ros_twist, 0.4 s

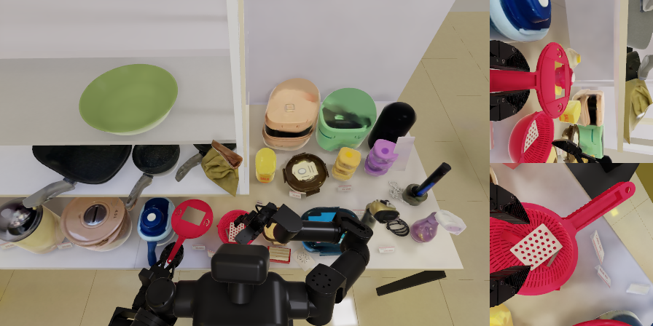R 315 8 114, 9 37 -92, 61 72 35, 61. L 224 274 159, 92 -34 -21, -35 -94 0, 26. Camera -126 -30 1321, 55 2 -83, 2 -100 -2

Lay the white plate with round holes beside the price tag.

right_twist: {linear: {x: -0.008, y: 0.029, z: -0.004}, angular: {x: -0.44, y: -0.27, z: 0.51}}
right_gripper: {position: 0.069}
left_twist: {linear: {x: 0.000, y: 0.000, z: 0.000}, angular: {x: 0.00, y: 0.00, z: 0.00}}
left_gripper: {position: 0.000}
